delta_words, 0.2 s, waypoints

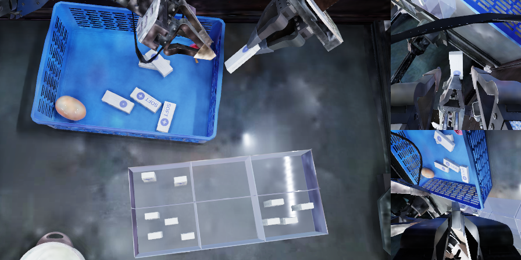R 118 537 275, -69 66 -30, 72 59 -37, 8. L 41 536 269, 86 43 -28, -3 59 81, 39. Camera 729, 4 97 24, 100 -4 0

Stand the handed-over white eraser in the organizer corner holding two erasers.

R up 15 near 5 tipaway 8 ccw 11 tipright 2 close 8 L left 80 down 20 tipnear 13 ccw 7 tipleft 13 open 1
